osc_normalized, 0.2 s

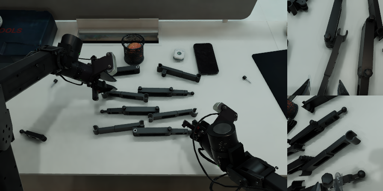R 298 -147 98, 76 25 -60, -19 -79 -58, 12. L 435 124 92, 15 -70 -70, -98 -20 -1, 31. Camera 11 -12 724, 52 4 -85, 6 -100 -1

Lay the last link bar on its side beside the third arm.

[-0.093, 0.347, -0.014, -0.278, -0.263, 0.435, 1.00, 0.277, 0.020, -0.021, -0.037, -0.006, -0.003, 0.28]
